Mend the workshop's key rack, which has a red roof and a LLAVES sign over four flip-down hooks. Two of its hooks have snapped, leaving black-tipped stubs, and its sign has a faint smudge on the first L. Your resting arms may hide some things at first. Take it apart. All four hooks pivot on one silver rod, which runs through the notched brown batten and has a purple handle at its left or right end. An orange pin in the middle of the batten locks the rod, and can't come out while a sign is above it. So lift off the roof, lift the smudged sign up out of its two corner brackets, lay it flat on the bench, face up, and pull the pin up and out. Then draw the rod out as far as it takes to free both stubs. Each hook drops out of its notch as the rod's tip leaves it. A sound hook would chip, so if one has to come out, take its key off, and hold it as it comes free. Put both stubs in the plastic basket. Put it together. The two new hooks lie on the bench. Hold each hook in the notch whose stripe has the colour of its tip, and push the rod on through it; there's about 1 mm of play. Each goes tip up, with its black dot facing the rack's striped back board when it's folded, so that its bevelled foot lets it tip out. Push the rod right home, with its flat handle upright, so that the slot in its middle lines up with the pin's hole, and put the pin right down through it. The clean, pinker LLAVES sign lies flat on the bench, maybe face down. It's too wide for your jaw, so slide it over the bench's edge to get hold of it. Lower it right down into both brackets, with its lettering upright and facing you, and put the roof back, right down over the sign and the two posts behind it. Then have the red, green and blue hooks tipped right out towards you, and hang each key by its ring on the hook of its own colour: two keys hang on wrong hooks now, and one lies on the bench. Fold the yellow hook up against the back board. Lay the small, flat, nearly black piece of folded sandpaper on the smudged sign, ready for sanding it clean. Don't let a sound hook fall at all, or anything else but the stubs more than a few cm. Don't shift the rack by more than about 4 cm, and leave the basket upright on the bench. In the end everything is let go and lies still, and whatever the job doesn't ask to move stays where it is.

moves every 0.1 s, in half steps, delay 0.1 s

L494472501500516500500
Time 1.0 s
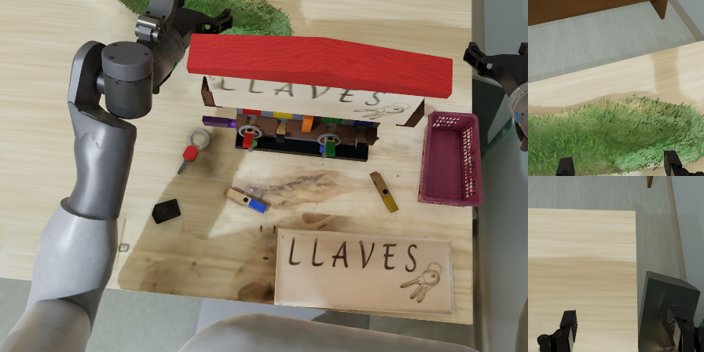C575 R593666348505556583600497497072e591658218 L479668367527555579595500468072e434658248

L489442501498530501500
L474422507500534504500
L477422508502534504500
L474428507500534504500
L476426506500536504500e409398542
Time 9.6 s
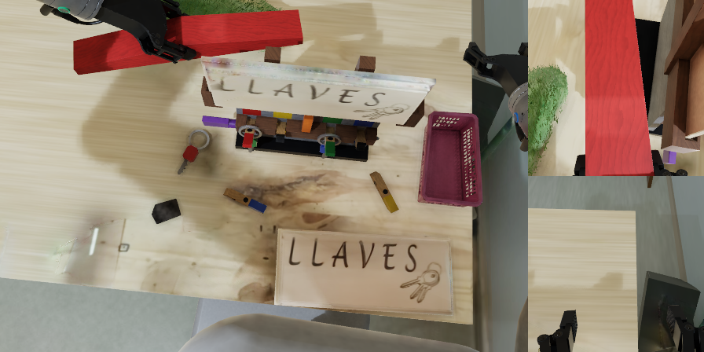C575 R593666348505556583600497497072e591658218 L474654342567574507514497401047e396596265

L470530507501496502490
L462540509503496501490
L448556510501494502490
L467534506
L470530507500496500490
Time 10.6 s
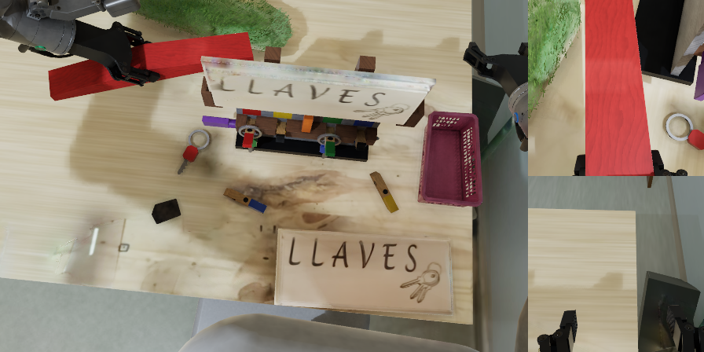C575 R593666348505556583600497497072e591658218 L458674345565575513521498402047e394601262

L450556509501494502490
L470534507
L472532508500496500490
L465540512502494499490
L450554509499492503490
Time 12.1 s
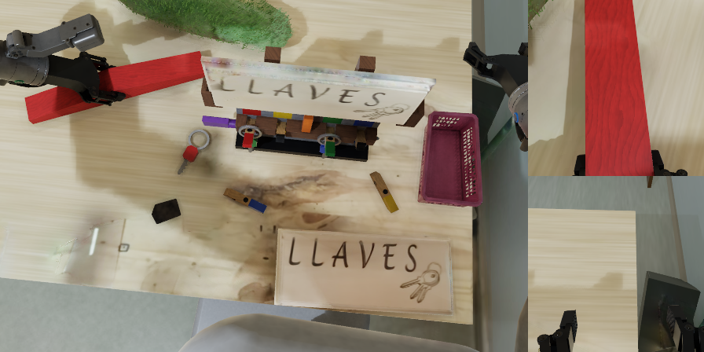C575 R593666348505556583600497497072e591658218 L437701348561577518530499405047e398609265

L502510504
L500510504
L500510504
L503506505
L502500504502500499520
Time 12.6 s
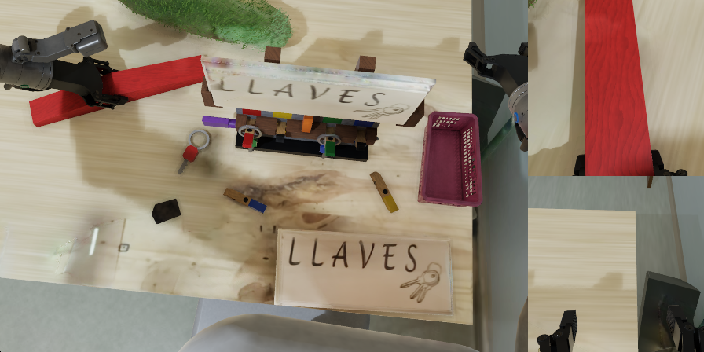C575 R593666348505556583600497497072e591658218 L437704348561577519530499405047e399611266

L502500504502500499520
L501498502500500500516
L502498504
L502496504
L502496504
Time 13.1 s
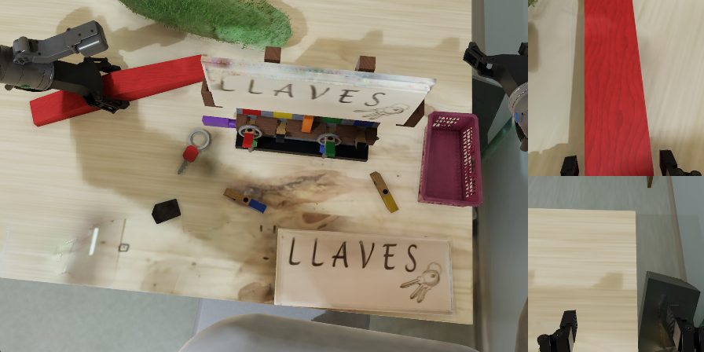C575 R593666348505556583600497497072e591658218 L437704348561577519530500405066e399611266

L499498503
hold
hold
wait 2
L492454498
L484410495
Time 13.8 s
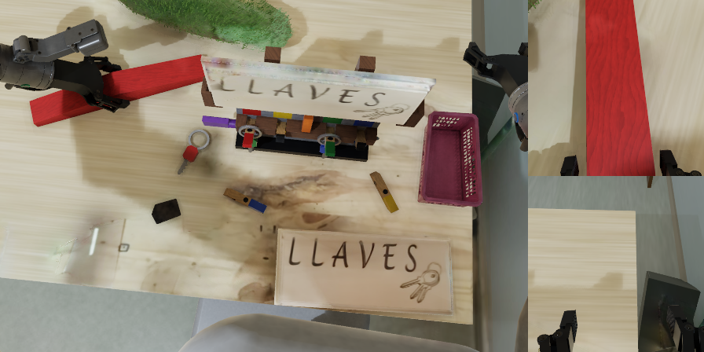C575 R593666348505556583600497497072e591658218 L437702347561577518530499405066e398609265

L495384496504502500500
L516386491502506499500
L543394486502508499500
L554398487504508498500
L560400481502510499500
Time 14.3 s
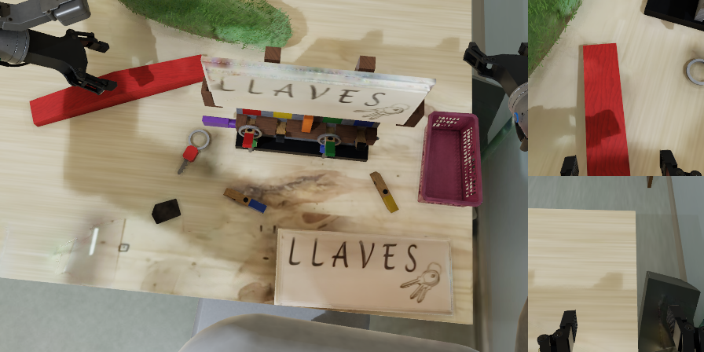C575 R593666348505556583600497497072e591658218 L442675344562577516526499403066e392600258

L559402482503510501500
L559400484503510501500
L560400481502510499500
L561402483502510499500
L562406480503510501500
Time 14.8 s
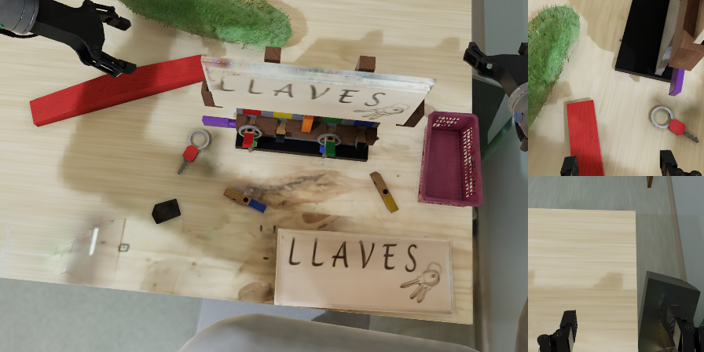C575 R593666348505556583600497497072e591658218 L457651339563577511518499402066e391595257

L572412477504512503500
L579418474502514504500
L574440474502514504495
L567456477502512504495
L562466476501512506500
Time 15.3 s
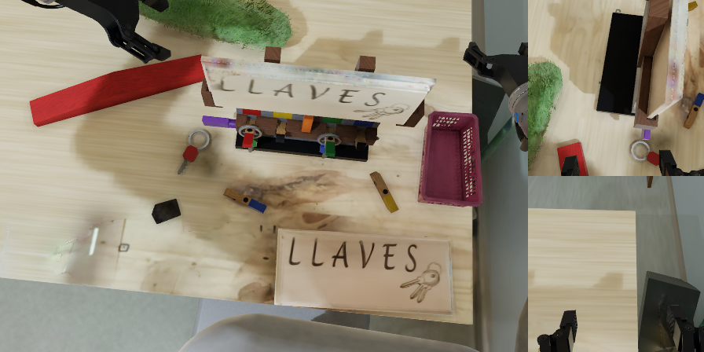C575 R593666348505556583600497497072e591658218 L474634333562579505509500400062e394591262

L538478486502508504500
L542486484502508504494
L554490478501508506494
L571484471501512506500
L541490483500508504500
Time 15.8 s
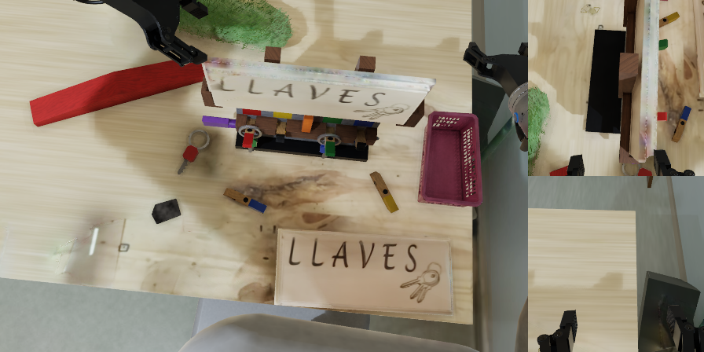C575 R593666348505556583600497497072e591658218 L487630328558582501501500400056e399588268

L542494482500508504494e519476519
L554498478499510507494e528472526
L563498473500512509500
L542498482501508506500
L534498484502506504494
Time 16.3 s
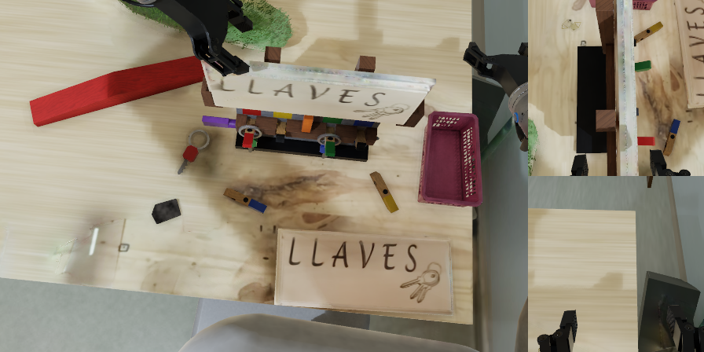C575 R593666348505556583600497497072e591658218 L499628323554584496493500400051e405583274

L532498487500506504494
L533498485500506504500e521474514
L527500490502504504500e516472509
L517500493502504504500
L514500492
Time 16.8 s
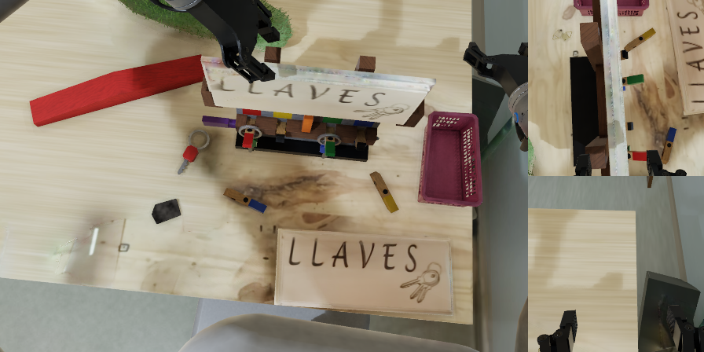C575 R593666348505556583600497497072e591658218 L506628320551586495489501401045e409580277

L515500494499502503500
L515500494
L515500494501502502500
L513500495500504500500e510478502
L509500495e506478499
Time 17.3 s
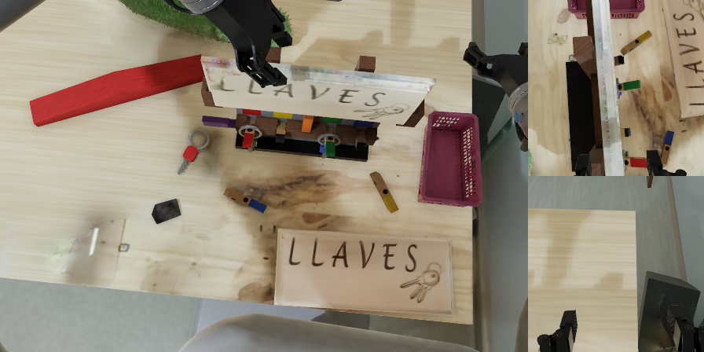C575 R593666348505556583600497497072e591658218 L510628318550586493486499401045e412578279

hold
hold
hold
hold
L521520505500496500500
L538534507
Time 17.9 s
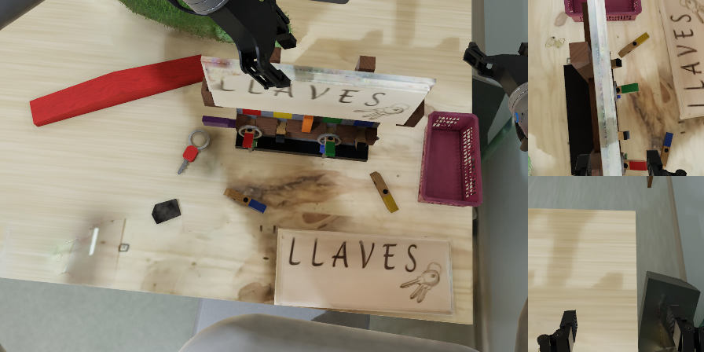C575 R593666348505556583600497497072e591658218 L511629319550586495488501401045e413577279

L538536503498498501500
L528530501
L522528499500498500500
L518526499
L514520497
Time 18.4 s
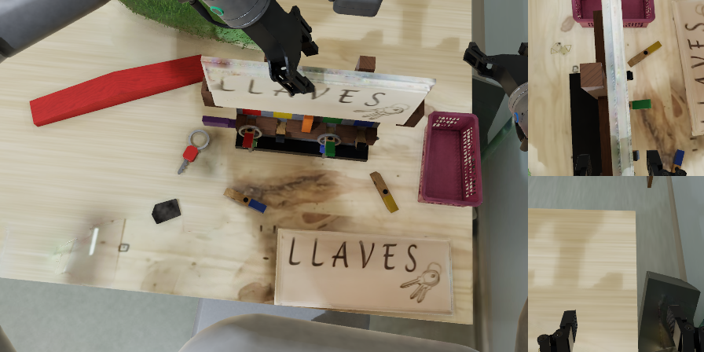C575 R593666348505556583600497497072e591658218 L519636320550587495489501401045e417579283

L510516497
L508514498
L508516498
L508514498
L508514498e506496503
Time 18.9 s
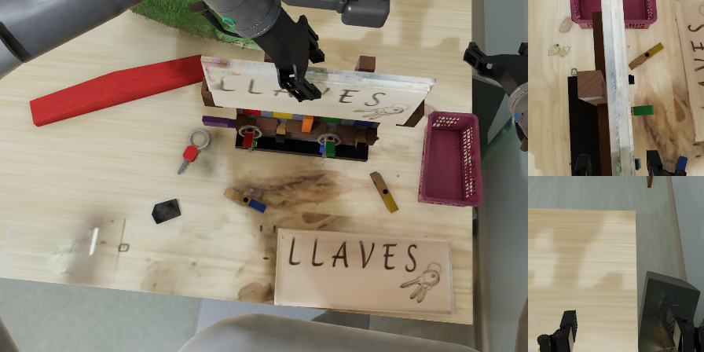C575 R593666348505556583600497497072e591658218 L521640320550587495489501401045e419581284

L506510499e505494502
L500506500499498503460
L500502500500498500460
L500500500500500500467
L500500500500500500484
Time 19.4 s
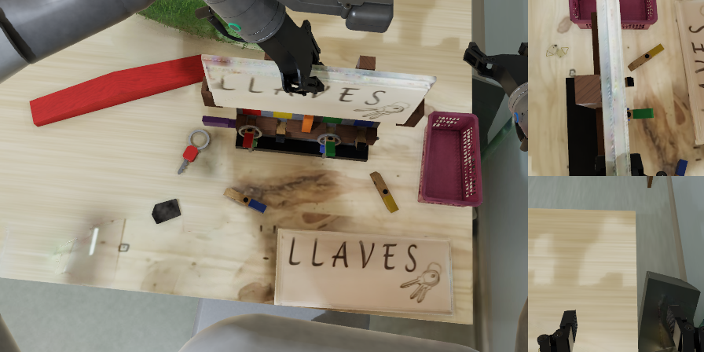C575 R593666348505556583600497497072e591658218 L521641320550587495490500401017e420580284

L500500500500500500484
L500500500500500500484
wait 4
L500474500
L500446500
L503426501
L503426501
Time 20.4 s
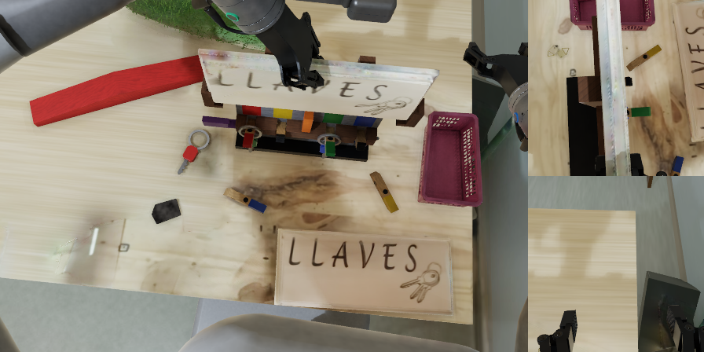C575 R593666348505556583600497497072e591658218 L521634319549587495490499401017e419578284

L499442473
L497456447
L498476458
L498492471489500488490
L497504470475498479490
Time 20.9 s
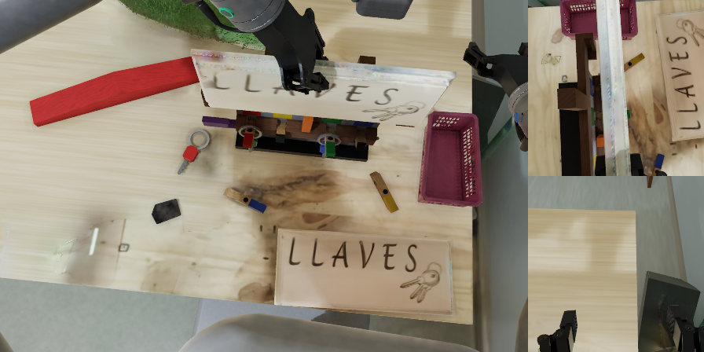C575 R593666348505556583600497497072e591658218 L521625311552585492490497401017e416576281

L493510465469498476490e461532482
L495510464468498474490e463532481
L493510465468496474490
L493512465469496476490
L494510467470498473490
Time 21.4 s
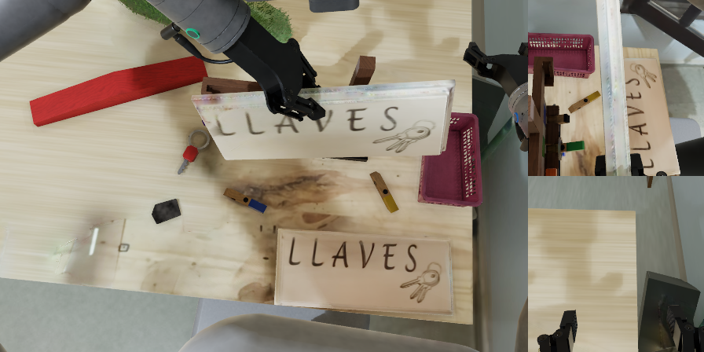C575 R593666348505556583600497497072e591658218 L520627302569567472489472405017e408584277

L494508467470498473490
L494508472470496473490
L495506473471496470490
L495506478472496469490
L495508478472496469490
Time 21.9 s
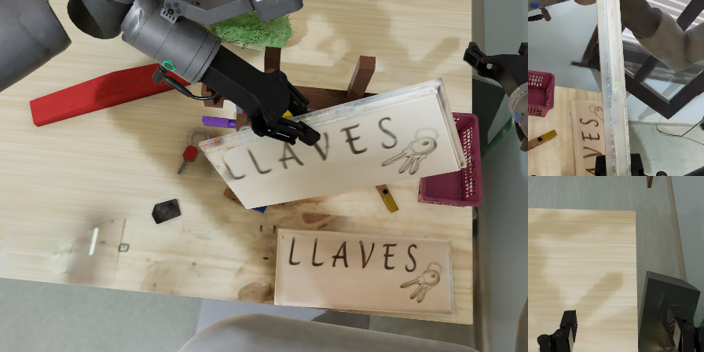C575 R593666348505556583600497497072e591658218 L519629295584538461481453414017e402594272

L495506482472496469490
L495506487472496469490
L495506491474494469490
L494506492474494469490e496546488
L494506497474492469490e498548488
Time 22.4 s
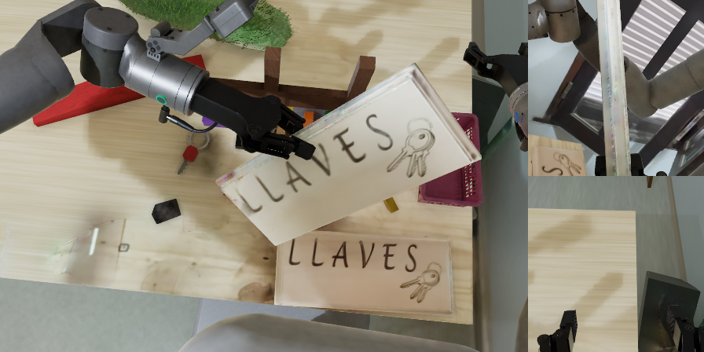C575 R593666348505556583600497497072e591658218 L518630292591505459469442425017e400602269

L494504501476490468490
L492506502477488469490
L492506502477486469490
L488506504479484468490
L487508505479482470490
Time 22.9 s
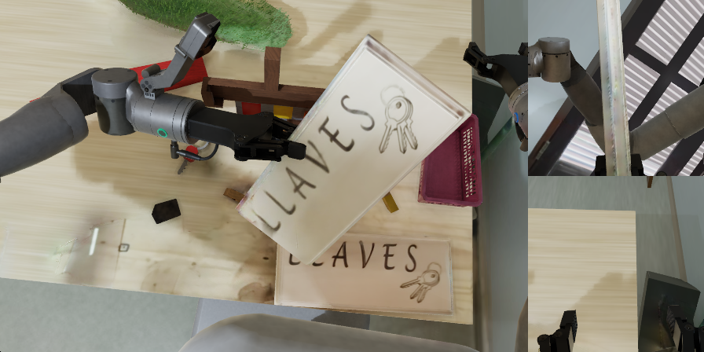C575 R593666348505556583600497497072e591658218 L516630293592471473461438432017e399612265

L484510509479480473490
L483510511480478475490
L483510514481474474490e498542471
L483508514482474475490e499544469
L481506515482472475490
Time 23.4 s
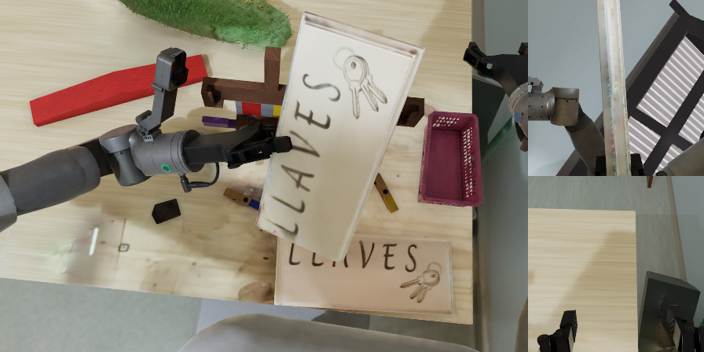C575 R593666348505556583600497497072e591658218 L511632297586448499461436434017e399621261

L481504515482472475490
L480506513481472478490
L479506516482470480490
L477508517484470479490e505542463
L478508514484470479490e509550457
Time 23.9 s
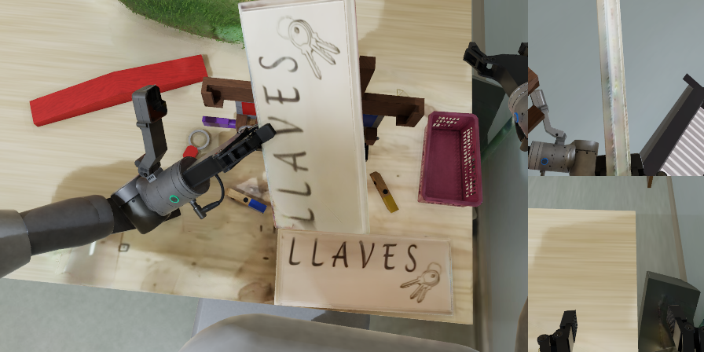C575 R593666348505556583600497497072e591658218 L506634303571436529467433433017e400629254

L472510515482468480490
L471510513483468482490
L471512509483470482490
L467512506483470482490e514548438
L462518502483468482490e516550423
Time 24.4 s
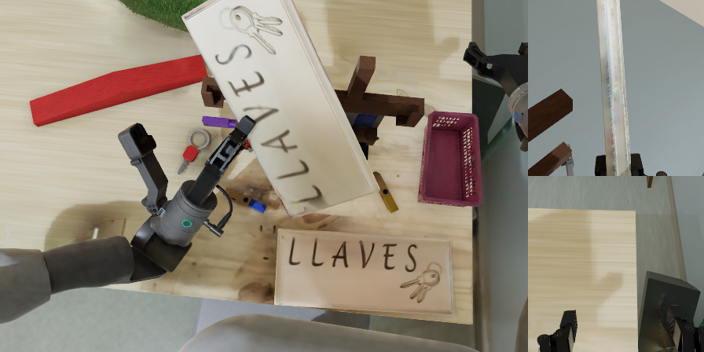C575 R593666348505556583600497497072e591658218 L498637307548433556475428435017e403639244

L453524500482466483490
L447528490481470485490
L441530479483474489490e503516421
L456524481487482493490e503514426
L454528477486484496490
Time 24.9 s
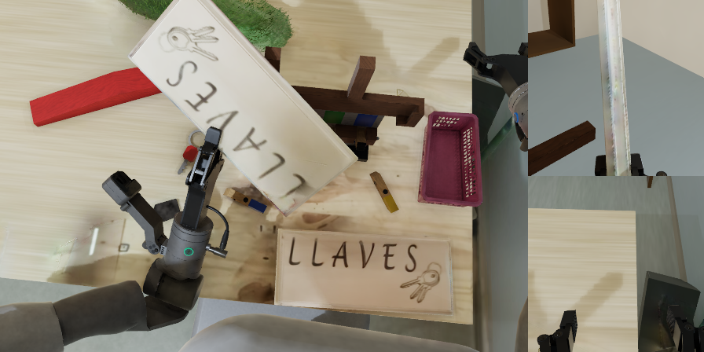C575 R593666348505556583600497497072e591658218 L486645305525439575482421442017e404645227

L448528471487486498490
L444534464487486498490
L462522475493490499490e502496436
L459522474492490498490
L448526471490486498490
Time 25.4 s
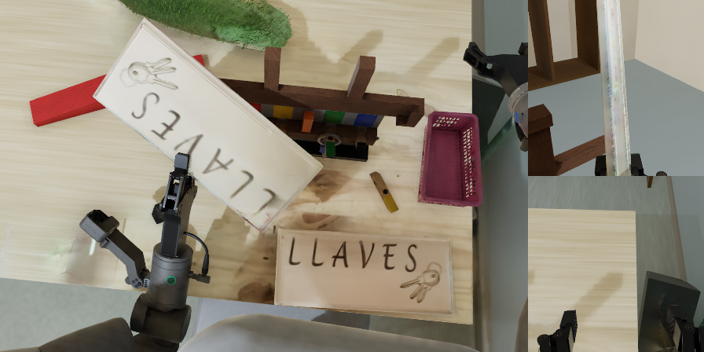C575 R593666348505556583600497497072e591658218 L474652299516446583487416448017e404644212

L443534465486486499490
L461522473490490498490
L461520473493490499490e511486440
L453524471492488498490e516484432
L441538466486486499490
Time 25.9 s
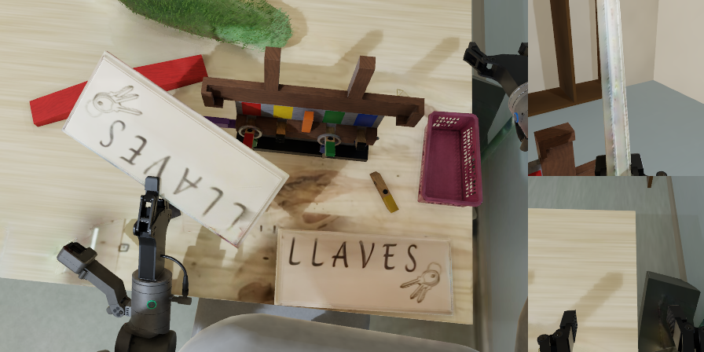C575 R593666348505556583600497497072e591658218 L462660292506455589491411455017e405640198

L459524474491490500490
L459522474491490500490e519482447
L452526469491488500490e524480439
L440536464487484500490
L460522476493490499490
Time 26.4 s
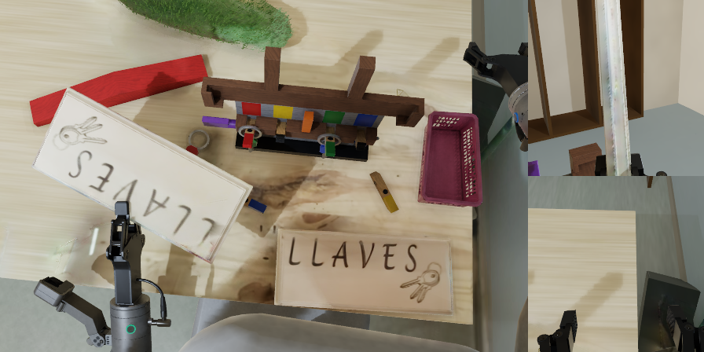C575 R593666348505556583600497497072e591658218 L450668285497465593495407464017e409635184

L462522475493490499490e526484455
L453526471490488498490e538480443
L439536462487484500490
L459522474492490502490
L460522476491490500490e532484462
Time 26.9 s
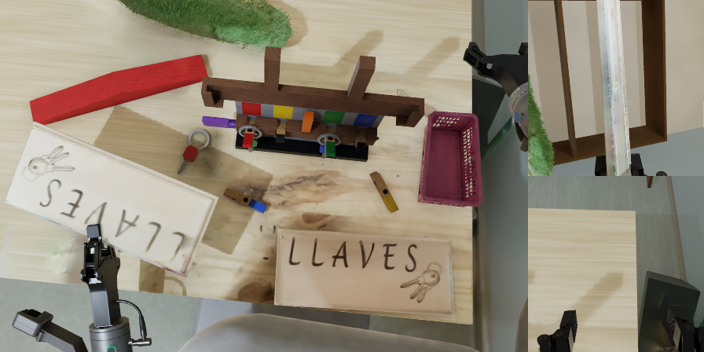C575 R593666348505556583600497497072e591658218 L439675278488473595498404472017e414630175

L451526472490488498490e543482454
L439534462488484499490
L459522474491490500490
L460522476491490500490e537488471
L451526472490488498490e549490465
